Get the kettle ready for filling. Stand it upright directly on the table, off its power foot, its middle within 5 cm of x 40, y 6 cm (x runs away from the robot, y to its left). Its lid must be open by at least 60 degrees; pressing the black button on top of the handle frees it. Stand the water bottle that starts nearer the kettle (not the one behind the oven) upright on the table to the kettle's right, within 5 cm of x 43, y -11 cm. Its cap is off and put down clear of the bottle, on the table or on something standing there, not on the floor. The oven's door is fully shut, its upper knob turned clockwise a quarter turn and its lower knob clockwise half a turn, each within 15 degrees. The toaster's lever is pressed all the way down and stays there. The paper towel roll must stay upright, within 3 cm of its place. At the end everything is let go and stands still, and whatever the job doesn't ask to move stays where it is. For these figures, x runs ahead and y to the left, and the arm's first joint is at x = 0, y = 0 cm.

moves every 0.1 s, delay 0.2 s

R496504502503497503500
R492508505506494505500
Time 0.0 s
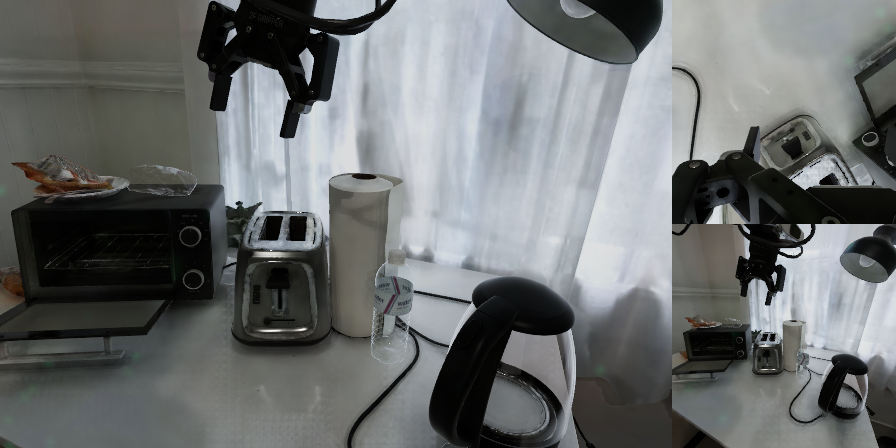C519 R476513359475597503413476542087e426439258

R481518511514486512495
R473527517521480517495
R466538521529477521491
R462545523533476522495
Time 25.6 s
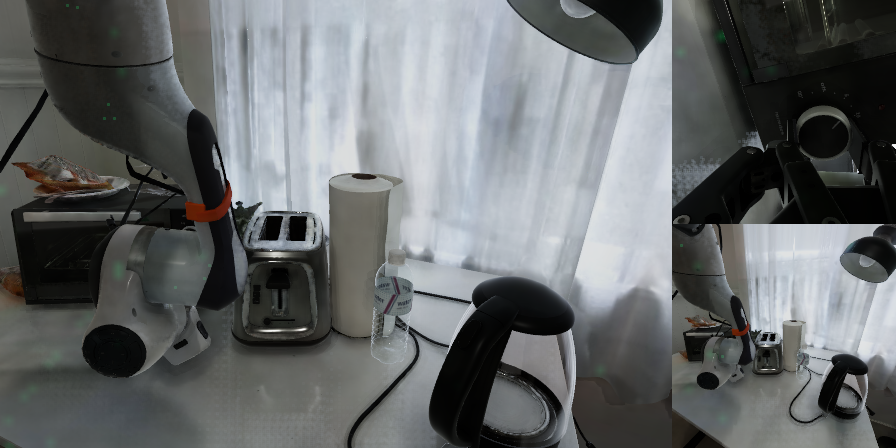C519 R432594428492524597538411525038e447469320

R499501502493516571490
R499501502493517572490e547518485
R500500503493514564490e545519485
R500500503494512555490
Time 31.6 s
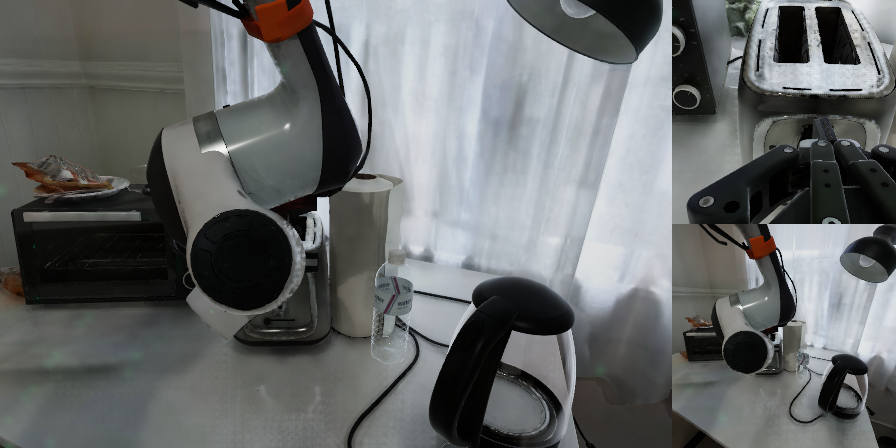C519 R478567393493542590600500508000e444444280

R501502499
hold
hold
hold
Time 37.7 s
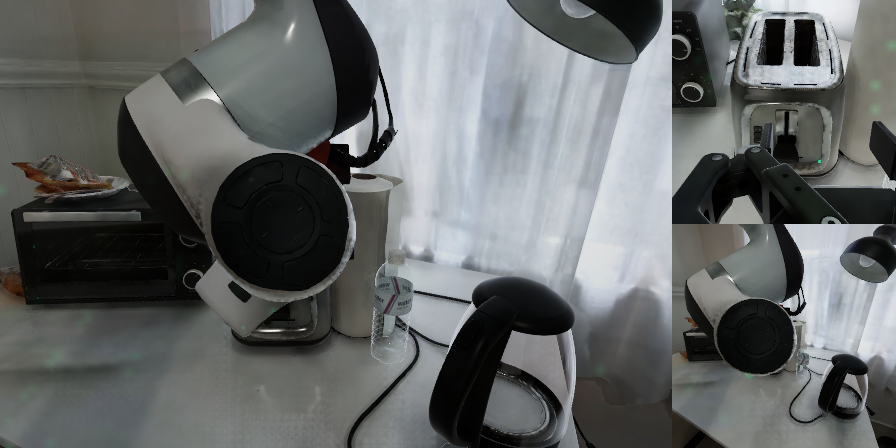C519 R486554376492543590600500509070e424440274

Re501500500
R500498502500497498500e502500500
R499496504500494496500e503500499
R500493506500491492500e506500499
R502490509500487489500e509500498
R504488512500484485500e512500498
R505487513500480483500e515501499
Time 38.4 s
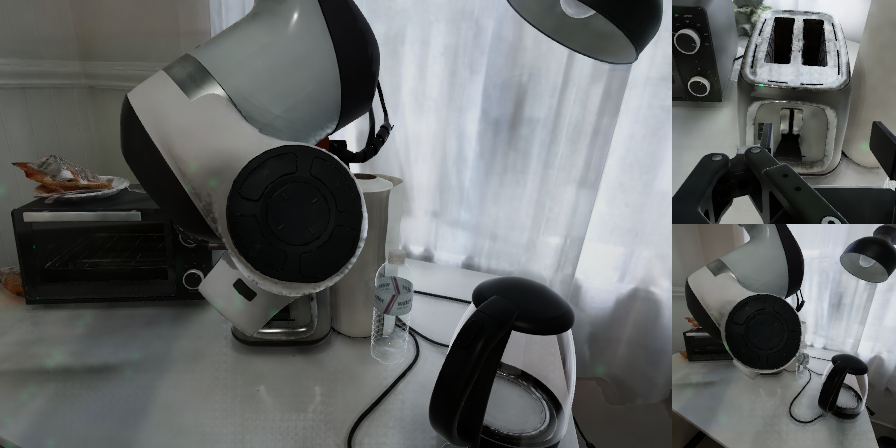C519 R485553376487544589598495517070e424440274

R506488513500478480500e519501500
R509490512500475478500e522502500
R512493510500473476500e526502502
R516497508499471475500e529503503
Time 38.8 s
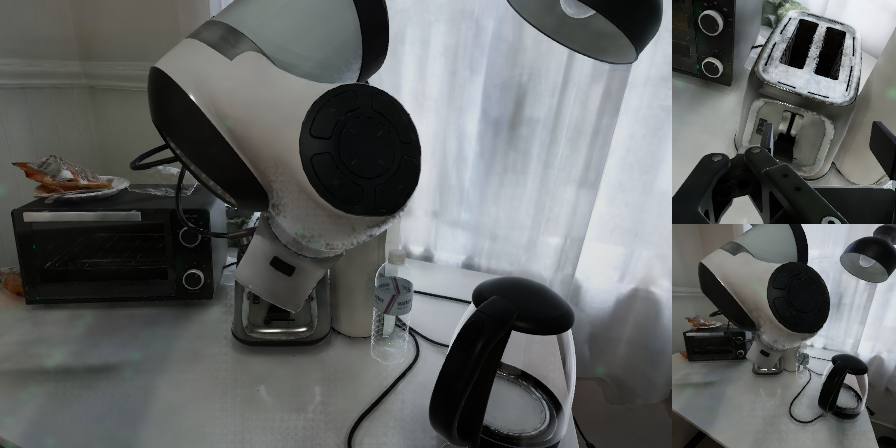C519 R485549377477549584590479537070e425440272

R520500505498470474500e532504505
R525502502498469473500e533505506
R530504499497467473500e533505508
R535506496496466472500e533506510
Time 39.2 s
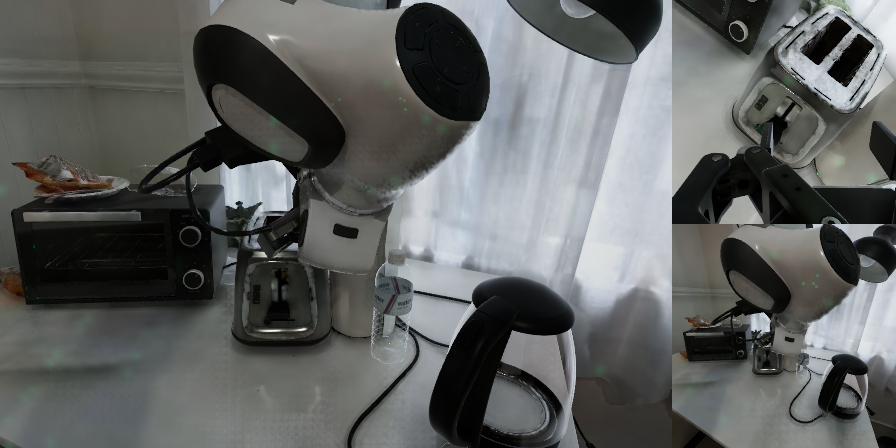C519 R489547374468561573567460563070e429440272

R541508492495466472500e533507511
R545509489494466472500e532507512
R549509487492466473500e531508513
R552508484491466474500e529508514
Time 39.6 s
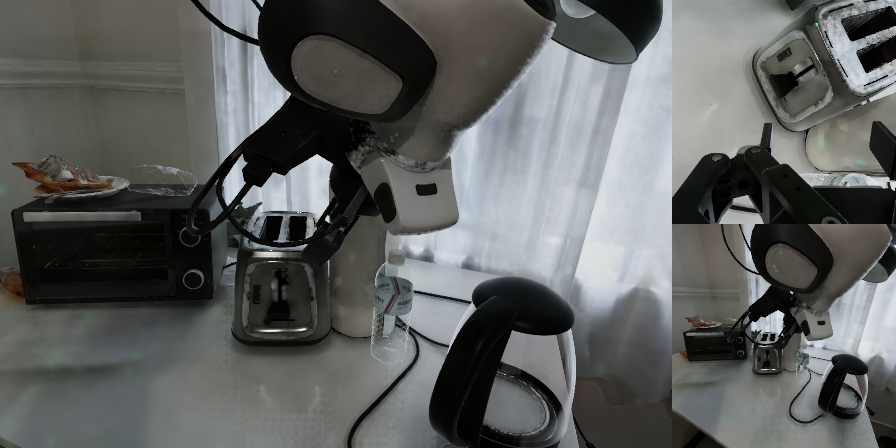C519 R498548368466576555530453583070e434440272

R555506483490467475500e528508515
R557505482489468477500e526509516
R557503482488469478500e524509517
R557502482487470480500e522509518
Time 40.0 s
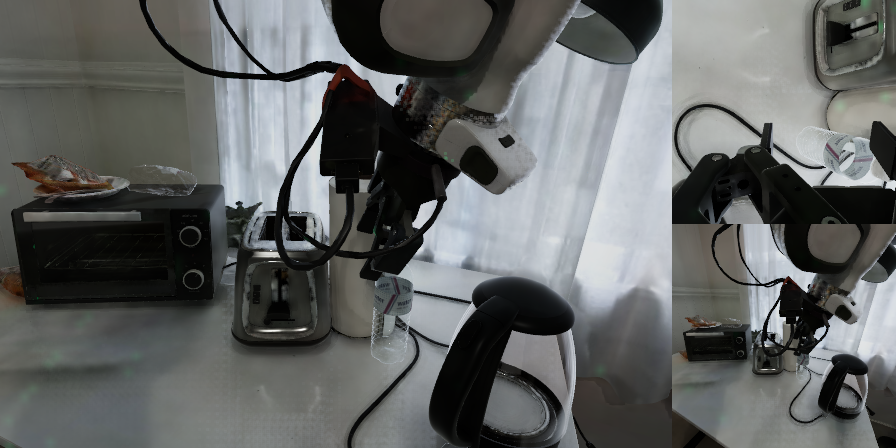C519 R513549357474590534491462592070e438441273

R556500484487472481500e520509519
R553498486487474483500e519509519
R549497488488476485500e517508519
R544496492489479488500e515508518
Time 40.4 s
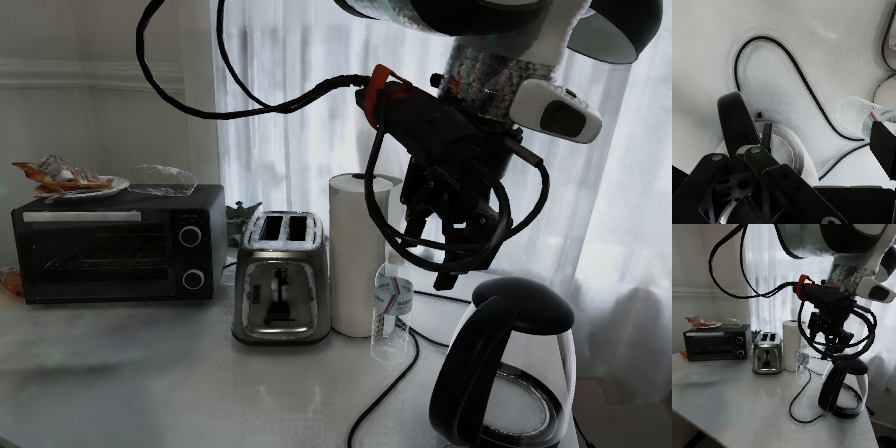C519 R528547347488598515462481591070e441442275

R538496496490482490500e514508517
R531498500492485492500e513507516
R523500506494488495500e511507515
R515502510497491497500e510506514
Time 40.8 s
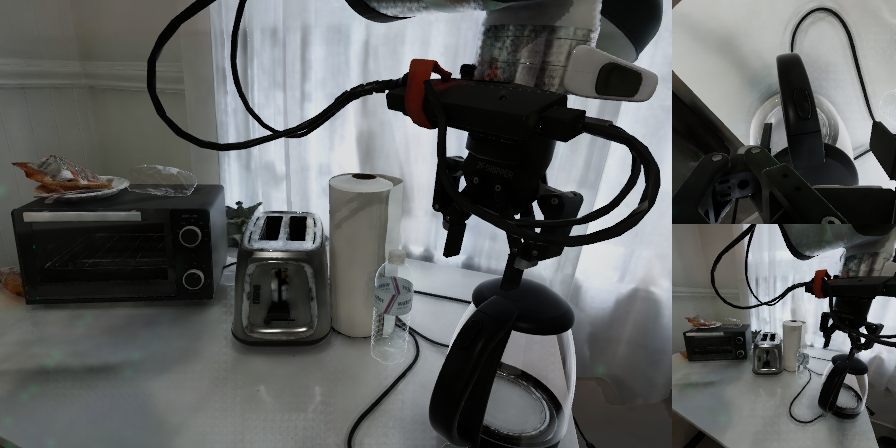C519 R539545340498600503448496585070e443443276

R510504513498492498500
R508504514499493499500
R507504514499494499500
R507504514499494499500
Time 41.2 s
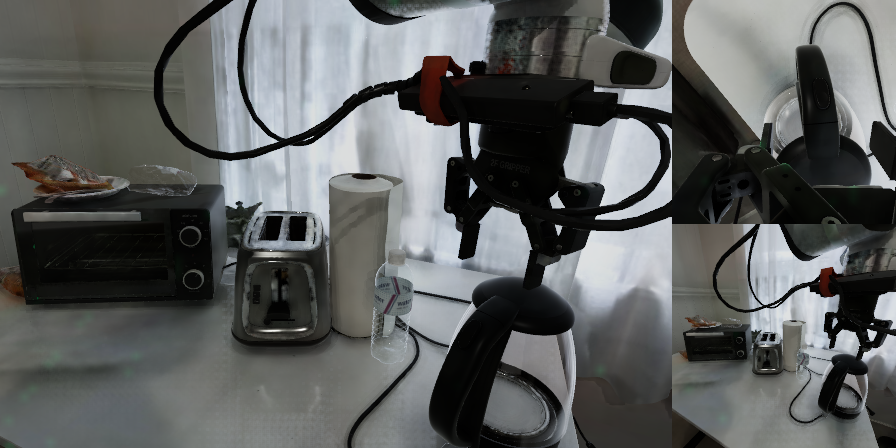C519 R541544339500600500445499584070e444443277

R507504514500494499500
R507504514500494500500
R507504514500494500500
R507504514500494500500
R507505515500494499500
R507505515500494499500
R506505513500496500500
R506504511500496500500
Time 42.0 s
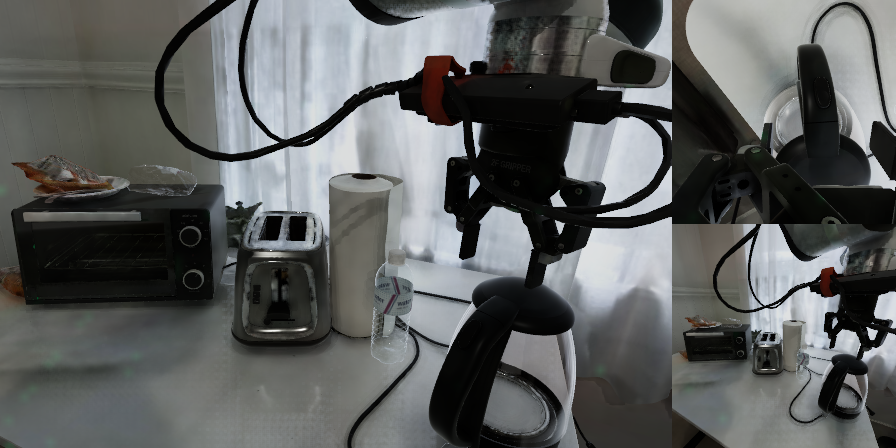C519 R541544340500600500444500583070e444444278

R505503510500497500500
R504502510500497500500
R504502510500497500500
R504502510501497500500
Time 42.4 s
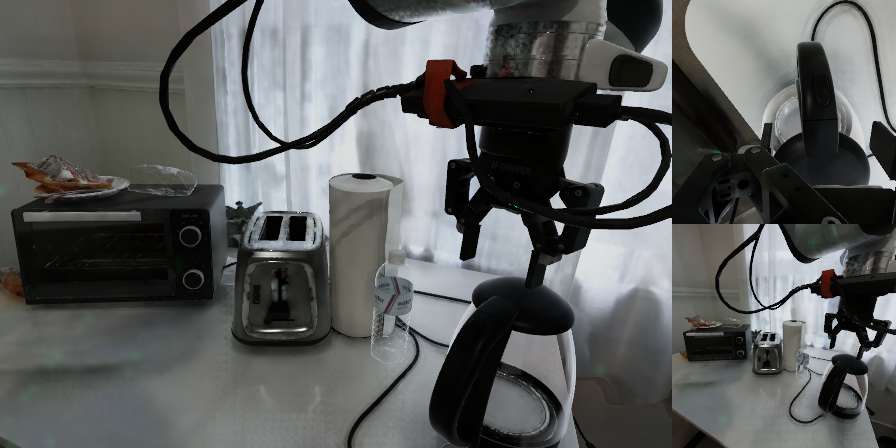C519 R542545340500600500443500582070e445444279

R504502510501497500500
R503503510501497500500
R503503510501497500500
R503503510501497500500
R503503510501497500500
R503503510501497500500
R503503509
R503502508
R502501505
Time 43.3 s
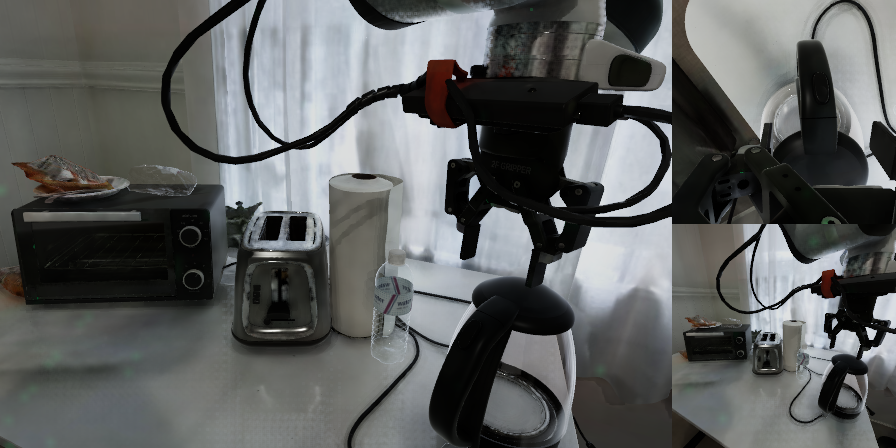C519 R542545341500600499442501581070e445444279

R502500503
hold
hold
hold
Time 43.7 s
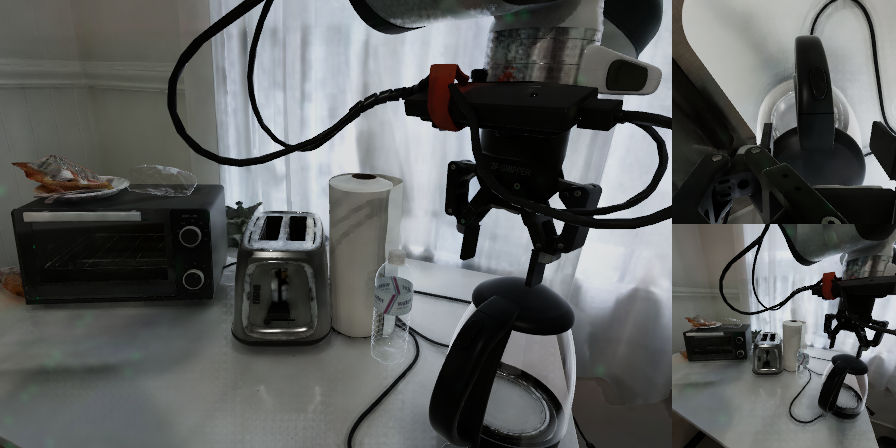C519 R543545342500600499441500581070e446445280

hold
R500504502500499500500
R501509502
R503521504500497499500
R506532506500496499500
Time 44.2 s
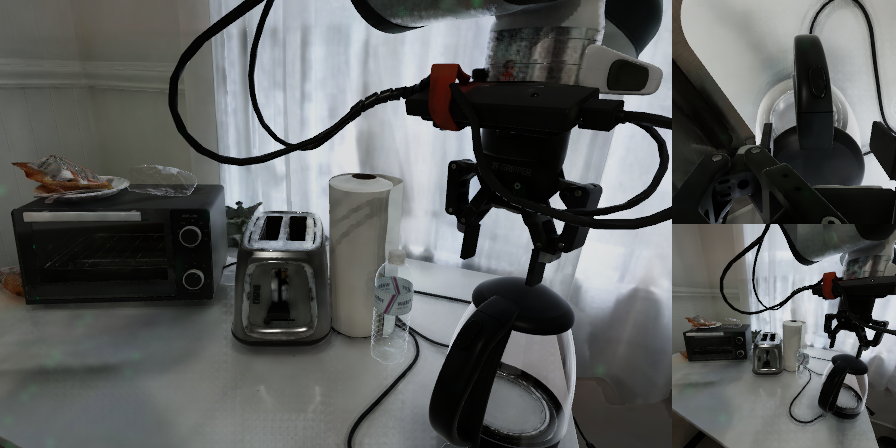C519 R542546343499600500441500581070e446445281

R506540506501497499500
R504544504
R501542502501499499494
R499537500501499499494
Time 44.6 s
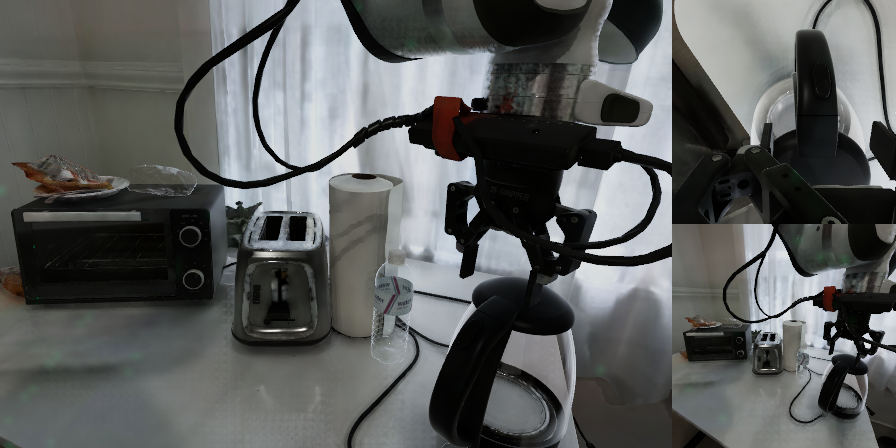C519 R544555344499600499438500579070e449447284

R498527499501500499494
R498518499
R497509499
R497504499
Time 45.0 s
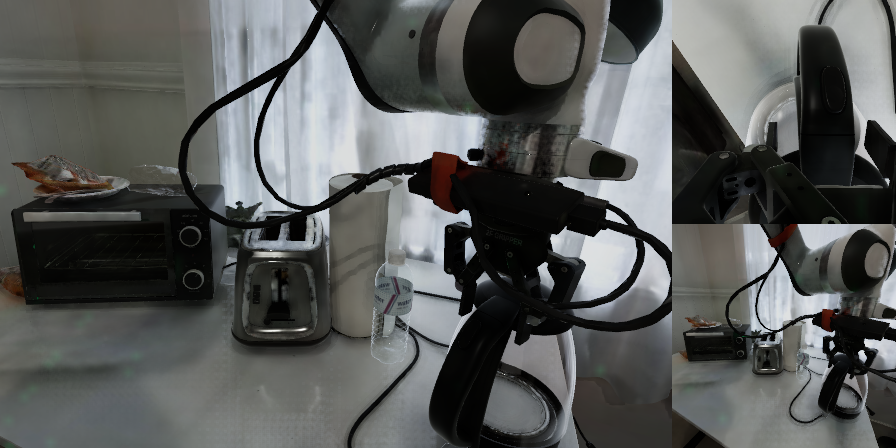C519 R545565345499600498438501578063e452449288

R497502499
R497502499
R497502499502500499460
R496502499502500499460
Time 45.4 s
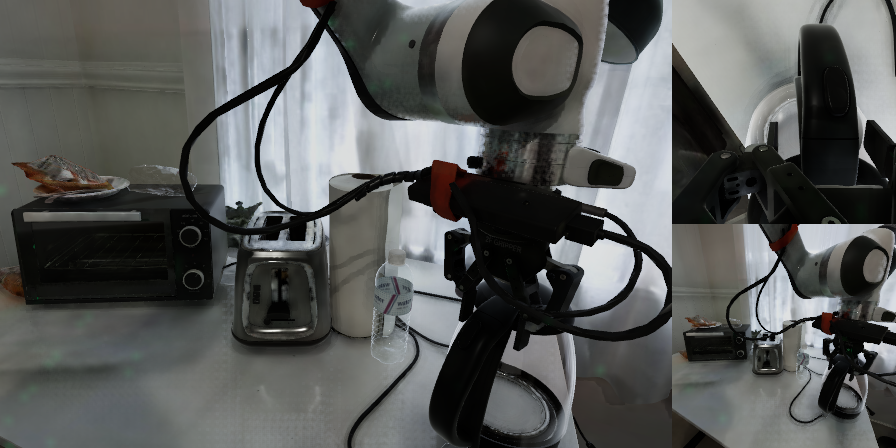C519 R545565345499600498438501578063e453450288

R496502498502500499462
R496502498501500499471
R497502498501500499481
R497502497501500499484
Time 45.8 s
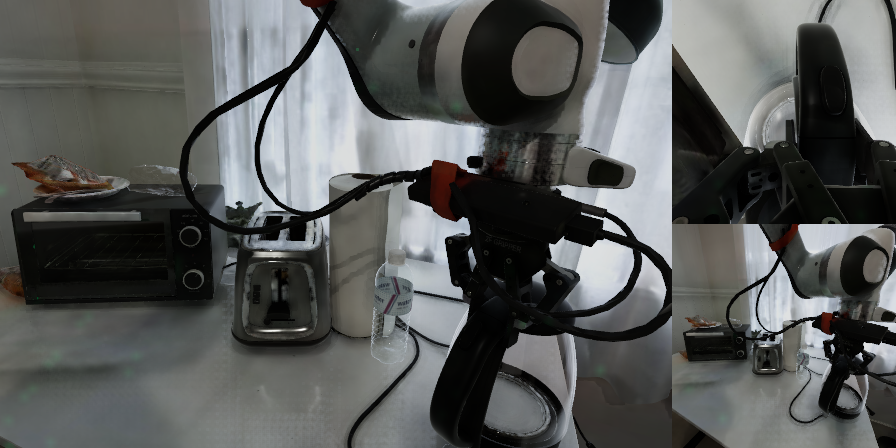C519 R545565345499600499438500578038e453450288

R497502497501500499484
R497502497501500499484
R497502497
R497502497
R497502497
R497502497
R497502498
R497502498
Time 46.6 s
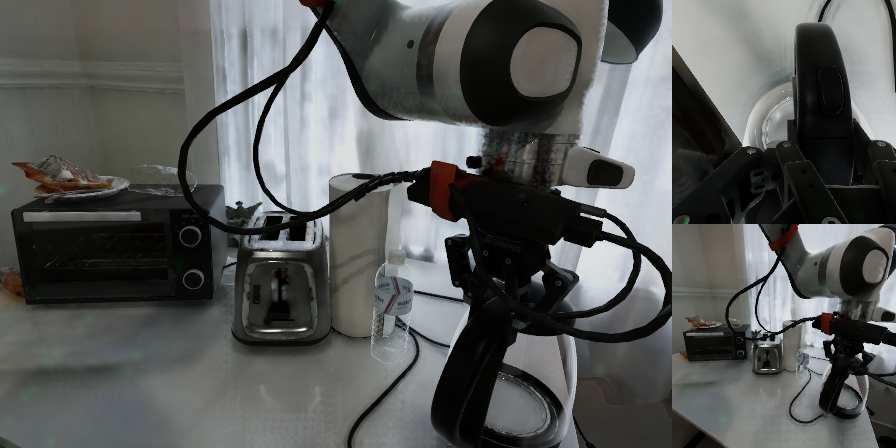C519 R545565345500600500438500578038e452449288

R498502498
R498502499
R498502499
R498502499
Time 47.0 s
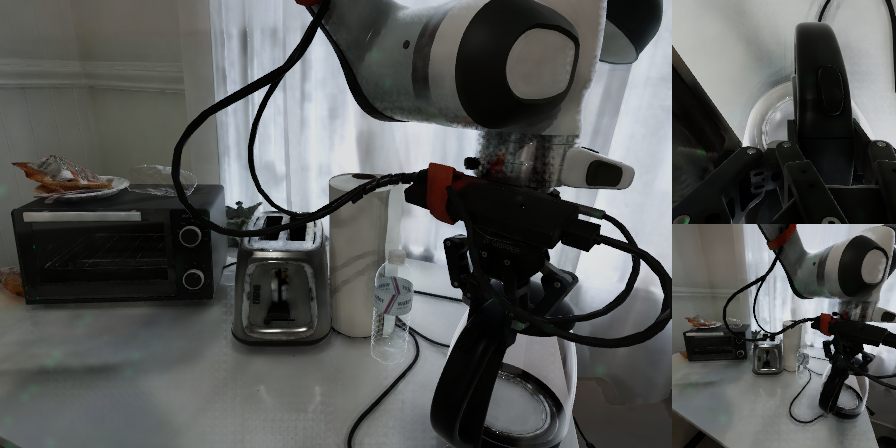C519 R545565345500600500438500579038e452449287

R498502499
R498502499
R498496499
R498490499500500500490
R498475499501500499490
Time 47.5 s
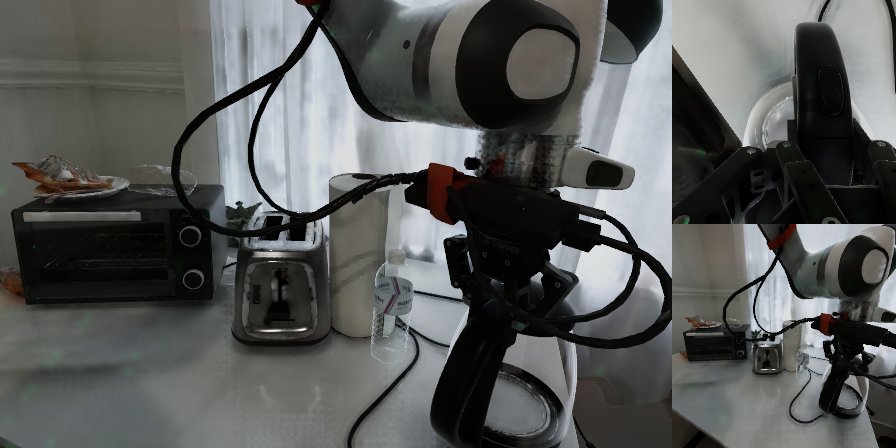C519 R544565344500600501438500579038e451449286

R498460499501500498490
R497445500502500497490
R497431501503500496490
R477433502503502495490
R457441502502505495490
R433456503502507496490
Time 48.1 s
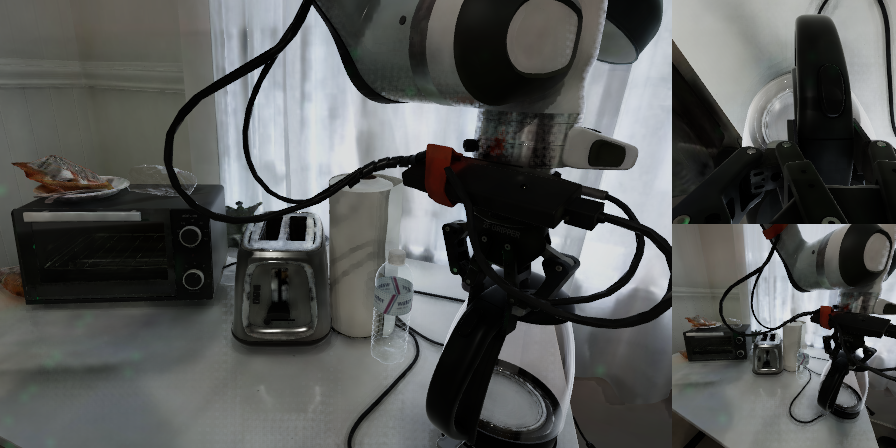C519 R543557344502600502438499578038e447446282

R417468503502509496490
R410475503502510496490
R411477502503510494490
R415477502504510494490
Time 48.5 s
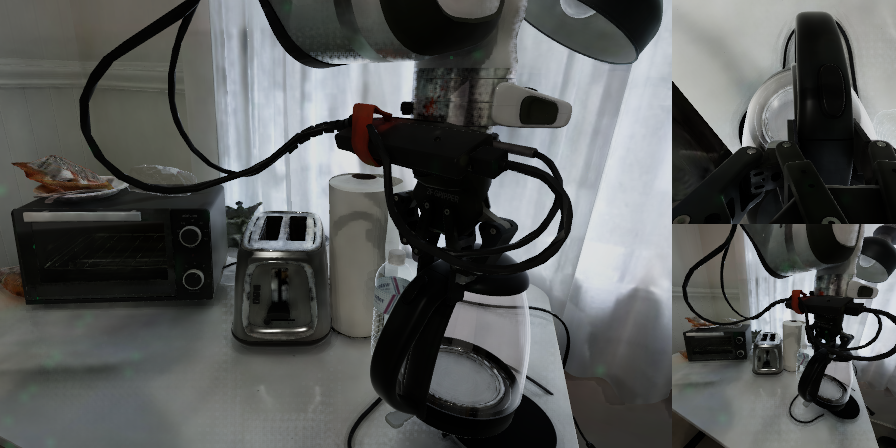C519 R521553346502600502443500582038e436441273

R419476503505511493490
R422475505505511493490
R424475508505511492490
R426476511505510492490
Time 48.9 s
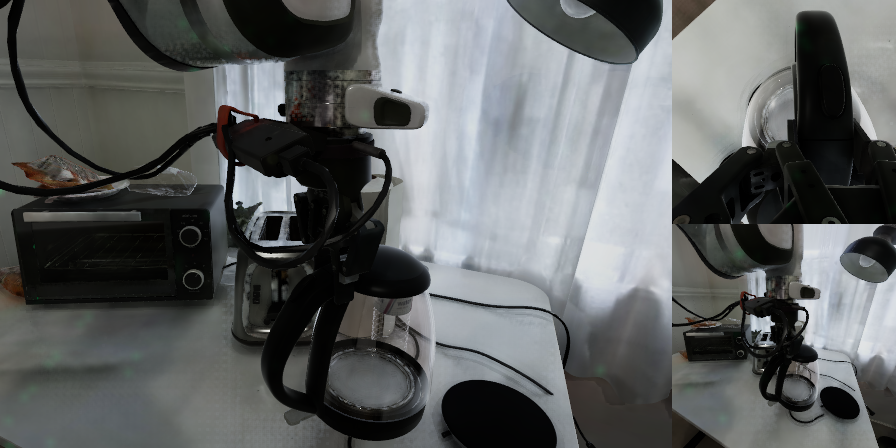C519 R490554347504600501452501588038e422439260

R428477514505510492490
R430478517505510493490
R430478520506510494490
R429478523506510495490
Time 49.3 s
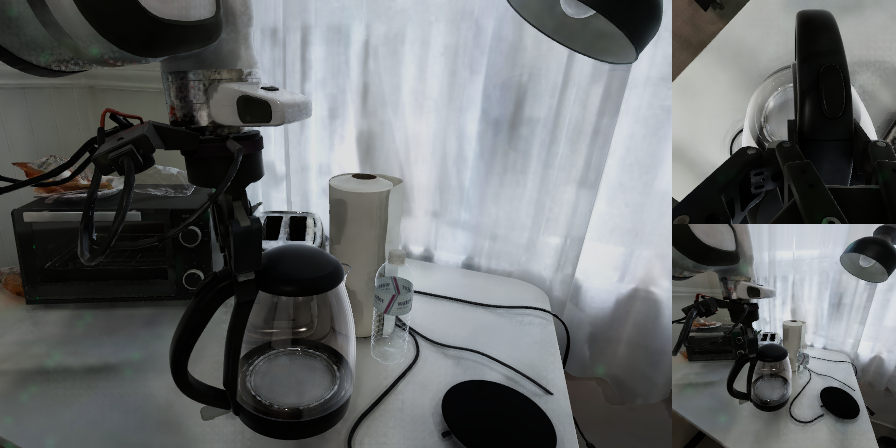C519 R466555349509600500459504591038e413440251

R427478525506510495490
R429479525506510496490
R431480524506510496490
R441485521506508498490
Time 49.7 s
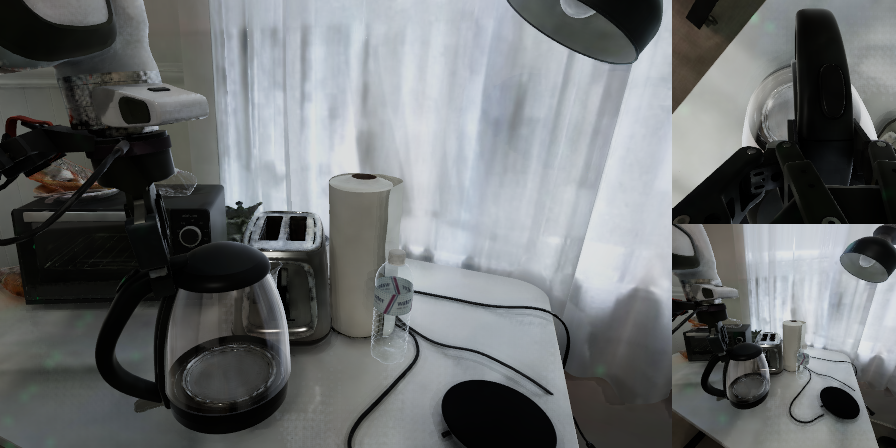C519 R443557353513599501467504594038e408441248

R450489519505506498490
R462493518505504499490
R470497518504503499490
R480499518504503500490
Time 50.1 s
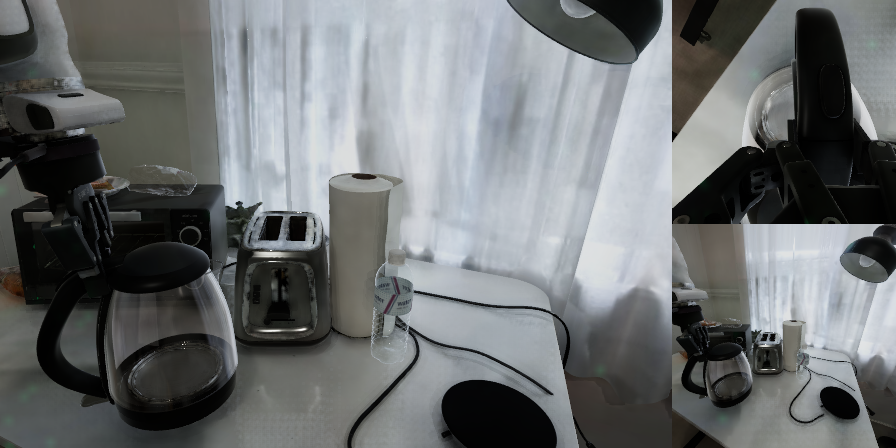C519 R430559354515599501471504596038e406441248

R486499517504502501490
R491497517504502501490
R494494517504502501490
R495492517504502500490
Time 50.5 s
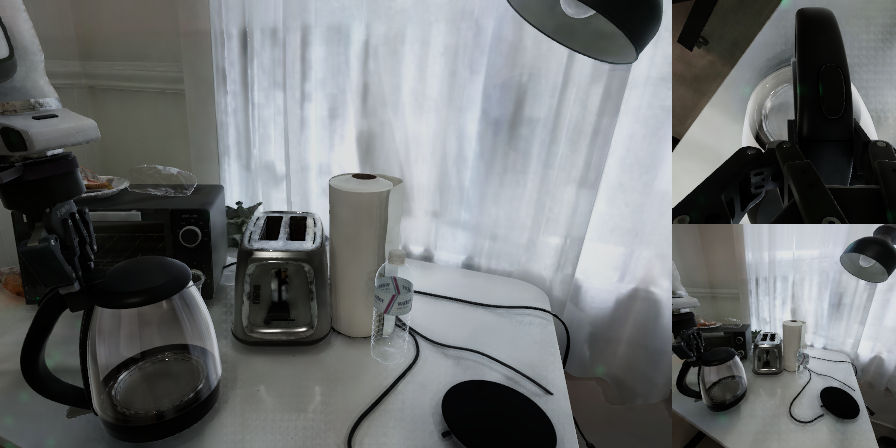C519 R426565354515599501472503596038e406441250

R495490518504501500490
R496490518504501499490
R497490518504501499490
R498490518504502499490
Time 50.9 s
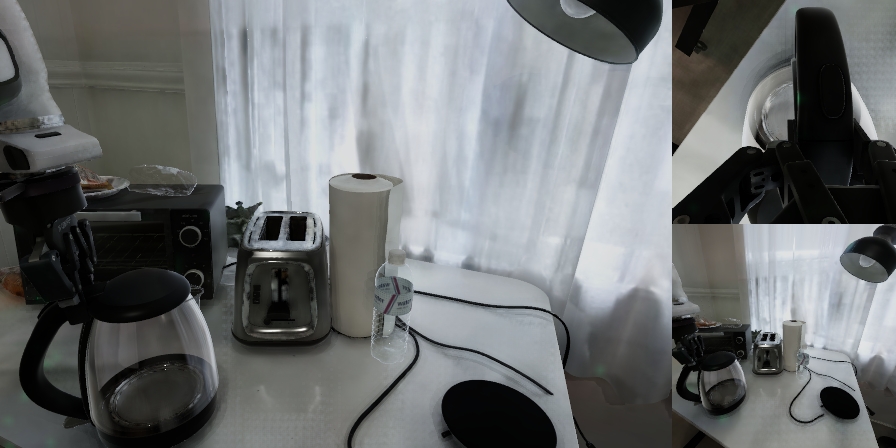C519 R425568354514599501472503596038e407440253

R499490518504502499490
R500493517503501499490
R500498515503501498490
R499501515
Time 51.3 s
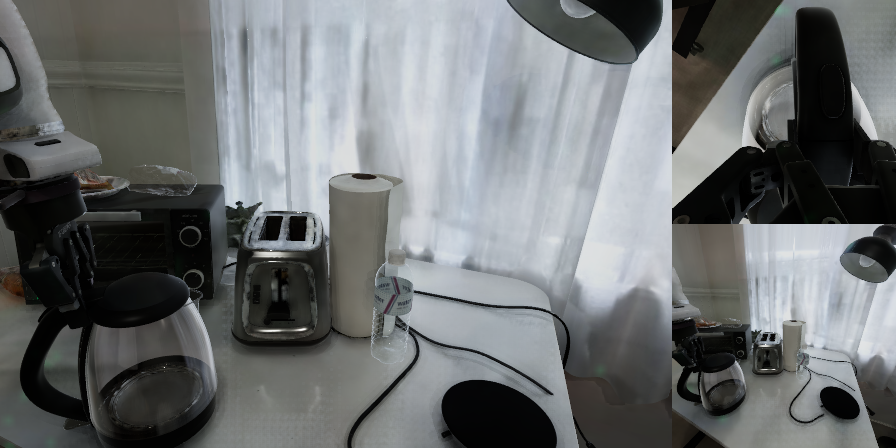C519 R425569355514599502472502596038e408440254

R499504513
R498504511
R497504510
R496504509
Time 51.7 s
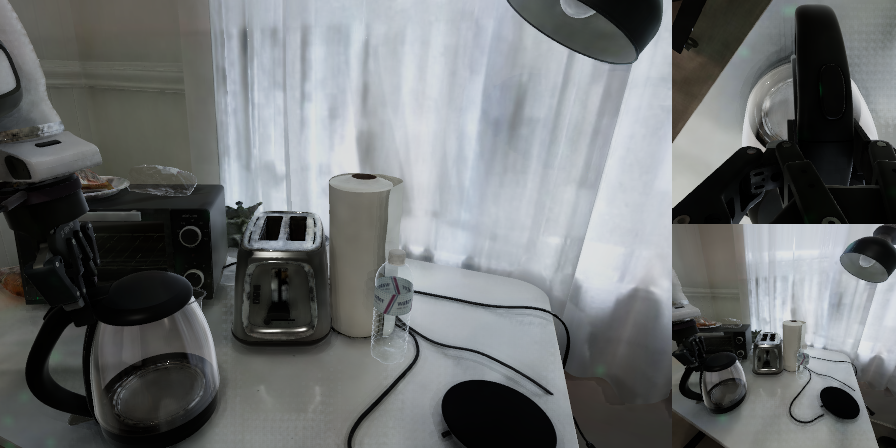C519 R426569356516599505472500596038e407440254

R496504509
R496504508
R496504508
R496504508
R496504508
R498502504500501501519
R500500500500501501519
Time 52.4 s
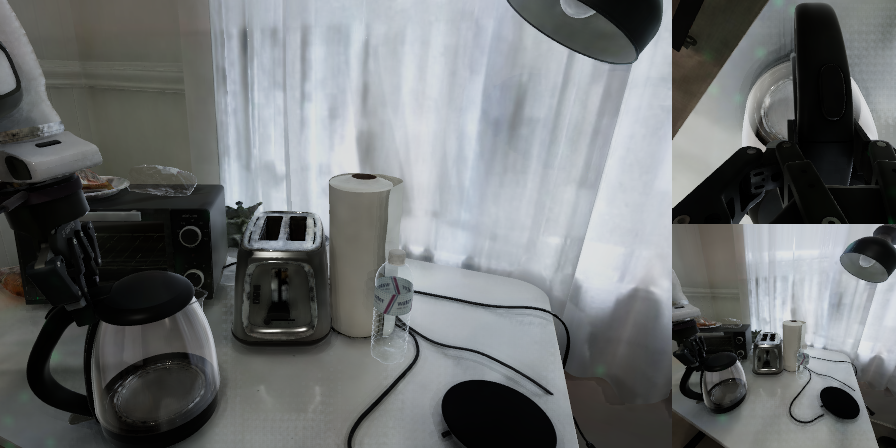C519 R426569356516599505472500596038e407440255

R500500500500501501519
R500498502500501501511
R499495505
R499493507
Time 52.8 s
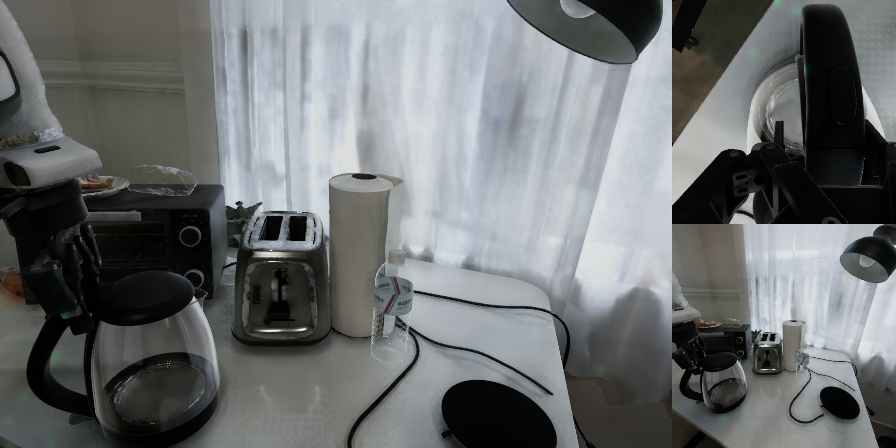C519 R426571355516599504472501596057e407440254

R497486507
R496480507
R492465506
R487452503
R478456501500500498474
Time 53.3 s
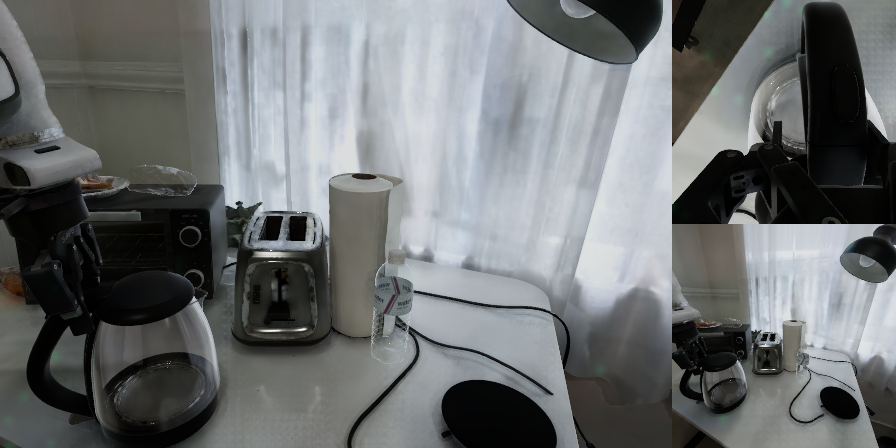C519 R426569355517599505473500596057e406441251

R470465499501499496474
R464478495501500495460
R461488493501501494462
R469497494501501495465
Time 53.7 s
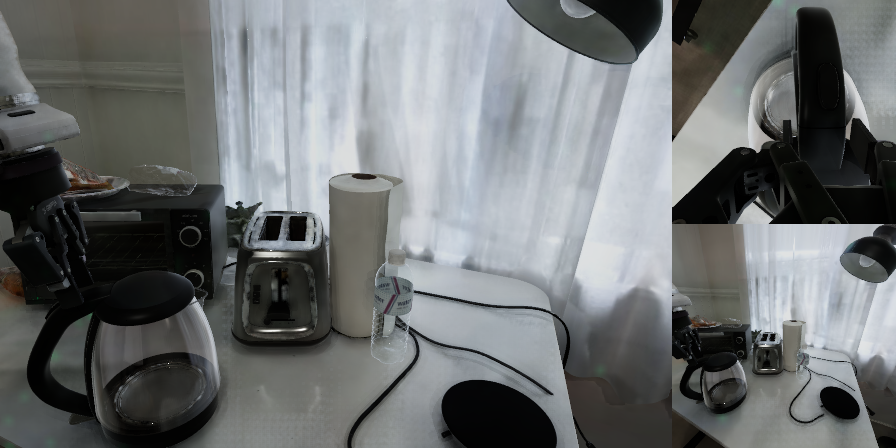C519 R422561355520598507471499596035e404442245

R478502495500502496475
R488503498500502498484
R494502502500502500493
R496499505
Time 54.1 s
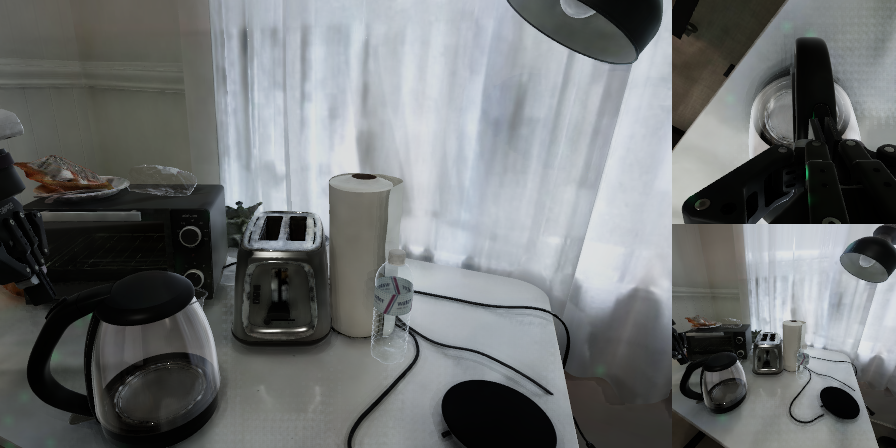C519 R415564352525597507471501596000e402443243

R495497506
R495496507
R495495508
R494495508
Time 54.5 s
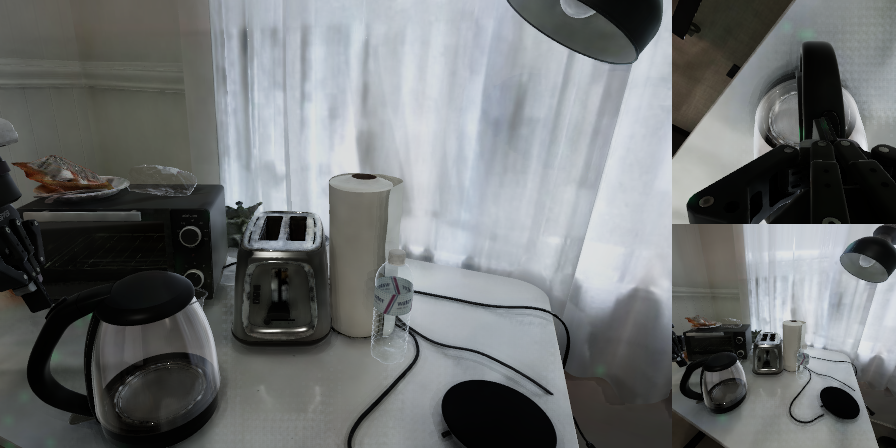C519 R415564351525596507471501596000e401443243

R494495508
R494495508
R494495508
R494495508
R495495507
R495495507
R496496505
R497497503
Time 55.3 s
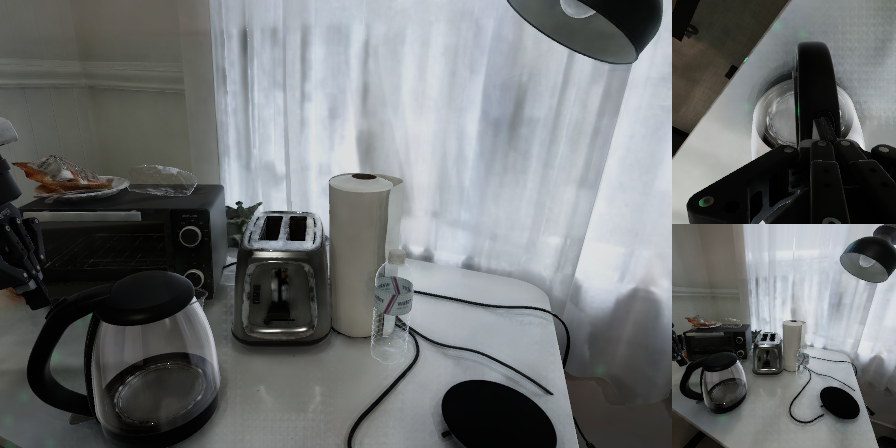C519 R414564352525597508472499596000e402443243

R498497502
R499497502
R499498501
hold
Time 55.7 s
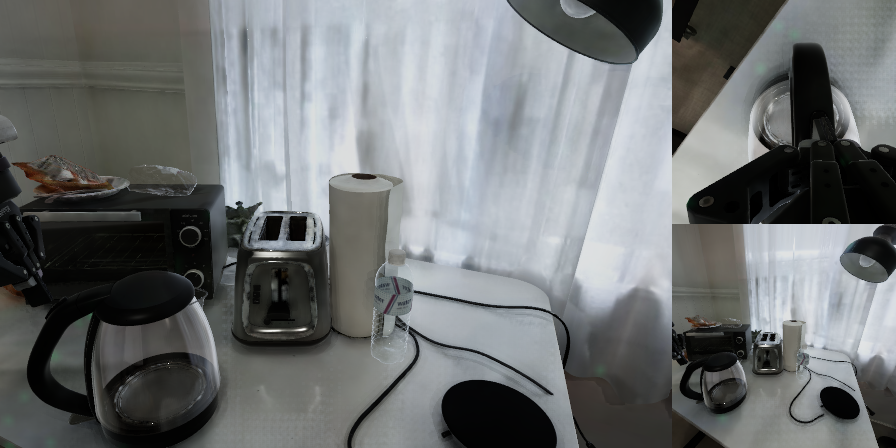C519 R414563353525597508472499596000e402443243

hold
hold
hold
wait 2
R499499498
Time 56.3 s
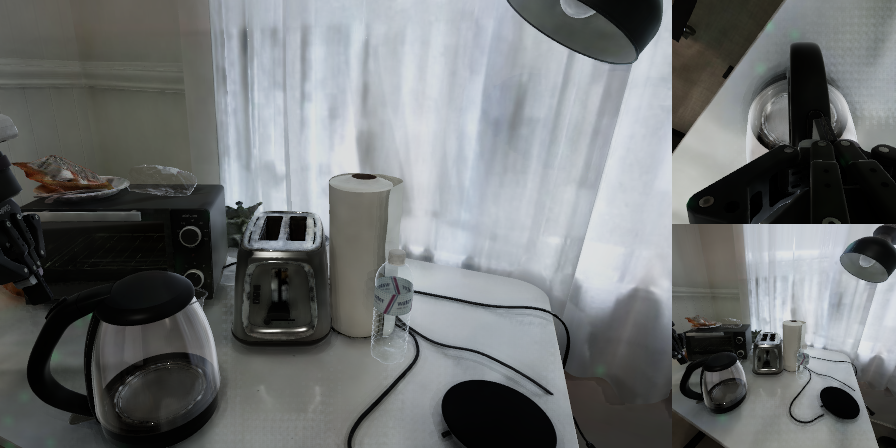C519 R414563354525597508472499596000e402443244

R499499498
hold
hold
hold
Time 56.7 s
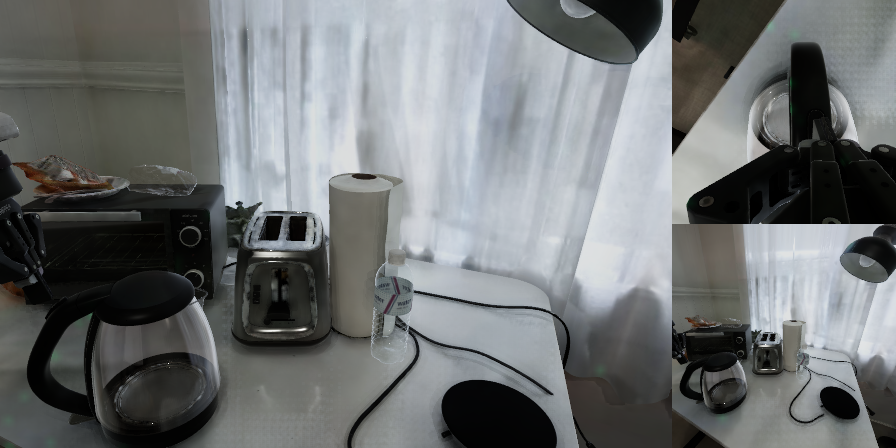C519 R414563353525597507472500596000e402443244

R500503499
R501506500
R502510500
R503513501
R504514502
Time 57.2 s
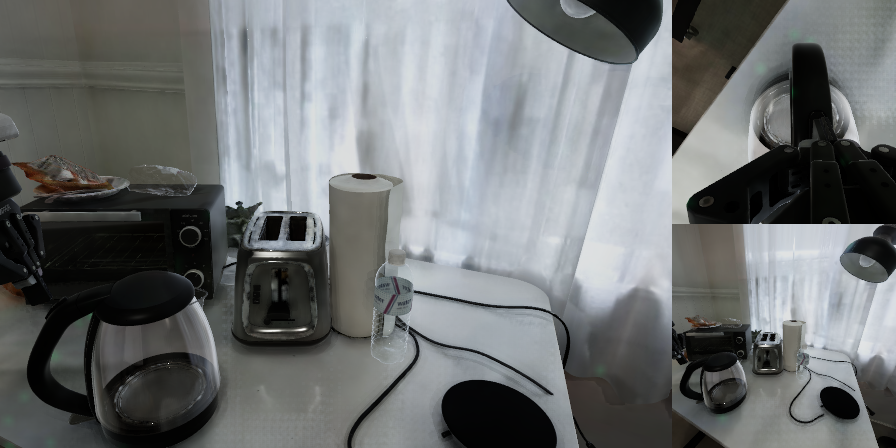C519 R414564353525597507472501596000e403443245

R505515504
R505512504
R505509504
R504507503
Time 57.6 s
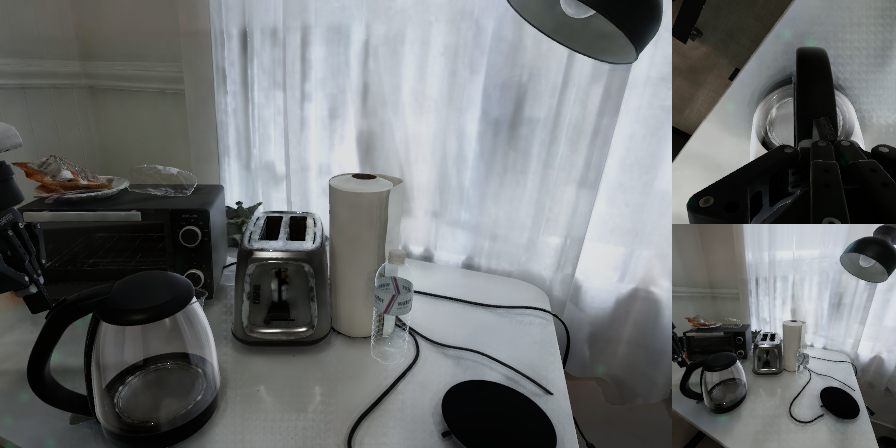C519 R414566353524597505472502596000e403442247

R504505503
R504505503
R504505503
R504505503
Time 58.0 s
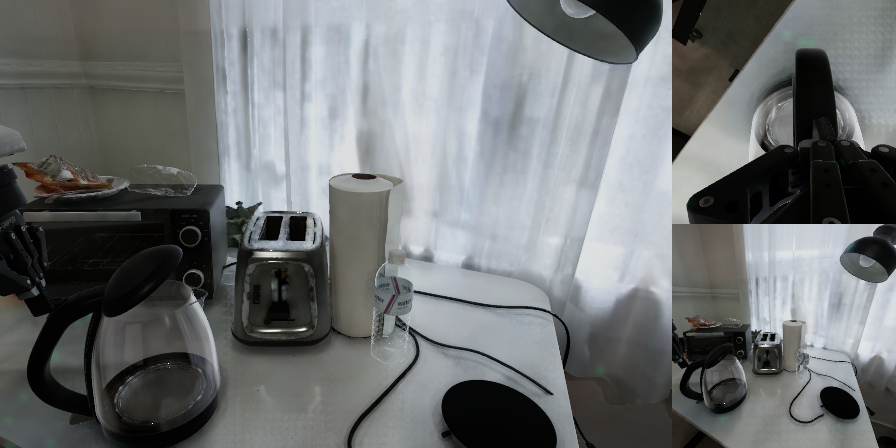C519 R414567353524597505472502596000e404442248

R504505503
R504505503
R504505501
R504504500
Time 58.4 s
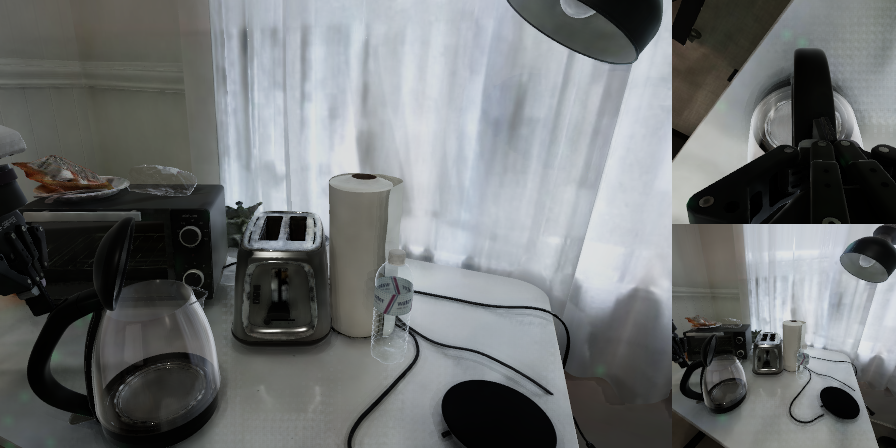C519 R414567354524597506472501596000e403442248

R504503498
R504503498
R503502497
R502496497
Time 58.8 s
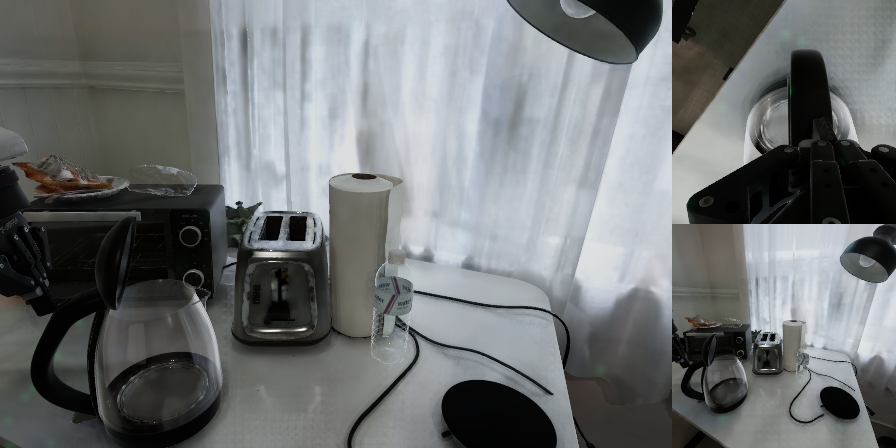C519 R414568354524597507472500596000e403442248

R500490496
R500468496500500500514
R500446496
R501423496499500502508
R500408495499499504500
R505410495499495505504
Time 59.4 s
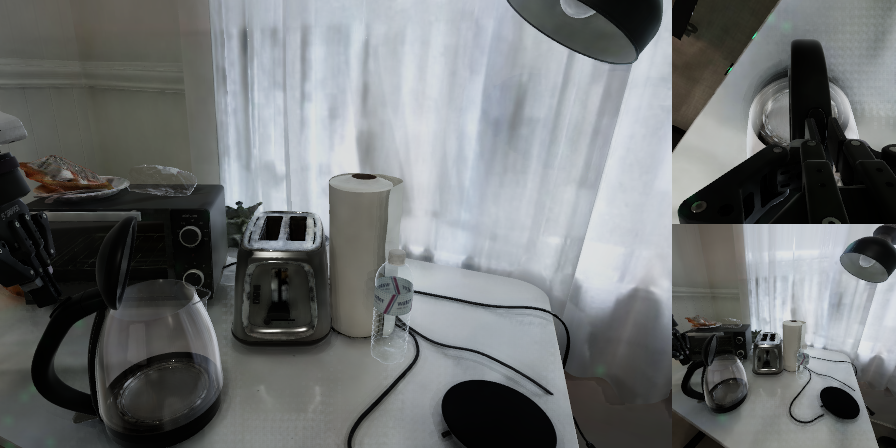C519 R416559355526596507474500596014e402443243

R511417494499492506507
R529441494499484505505
R545461495499477504500
R564481496500470502500
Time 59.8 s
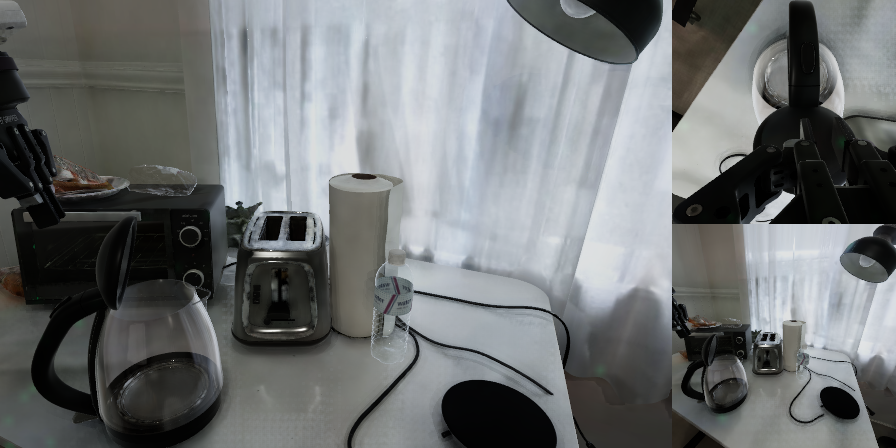C519 R423534356524597509469499595017e402446232

R576494497500465501500
R583502499502462500500
R585505500503461499500
R585506503504460499500
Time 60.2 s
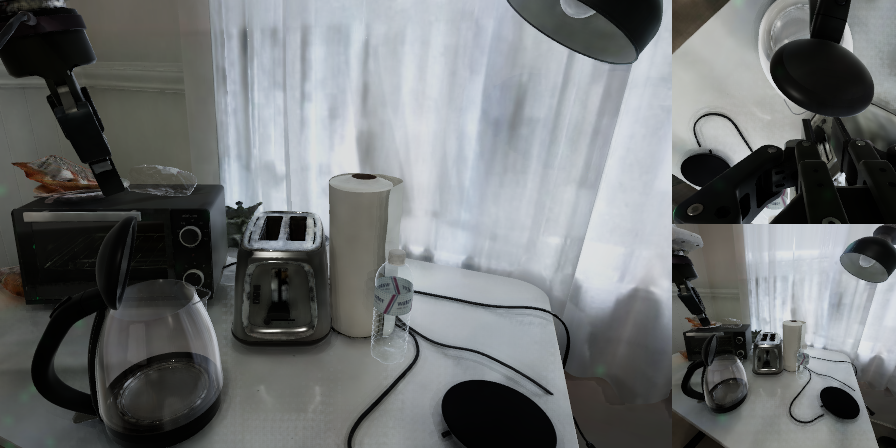C519 R446529356520597516442498581017e407447230

R584506505504460498500
R585506507504460498500
R586505510503460498500
R584505516503461498500
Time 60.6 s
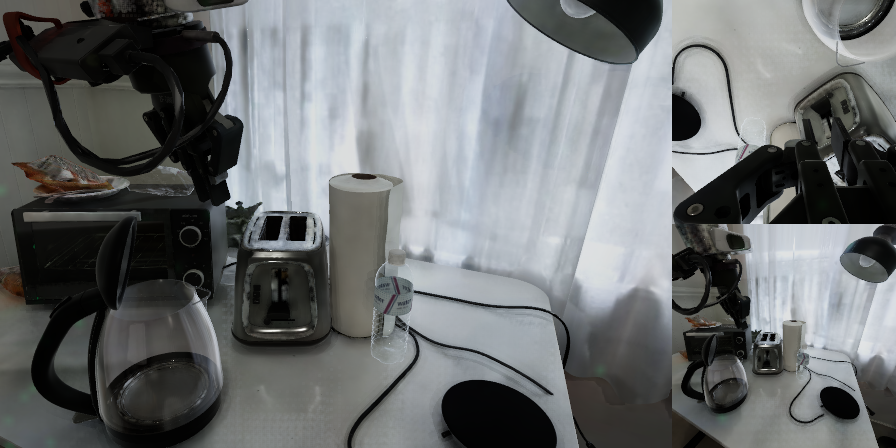C519 R474532355513595527415497553017e415445232

R582506522503463498500
R574511532503466499507
R569516540503469498507
R560523550502474498517
